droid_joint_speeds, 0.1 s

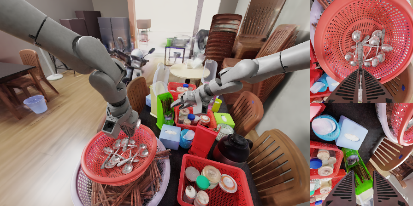R joints 72 -42 -149 -99 -37 12 1, 652 -101 289, 48 47 -74, -26 88 39, 53. L joints -90 35 150 -127 20 -22 -37, 445 141 281, 24 -3 -97, 29 96 4, 7. Base. Camera 53 25 746, 81 1 -58, 1 -100 1

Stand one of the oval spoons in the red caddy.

[0.03, -0.08, 0.03, 0.06, 0.38, 0.22, -0.01, 0.54, -0.02, -0.05, -0.05, -0.10, 0.31, 0.05, 0.04, 1.00, 0.000, 0.000, 0.00]
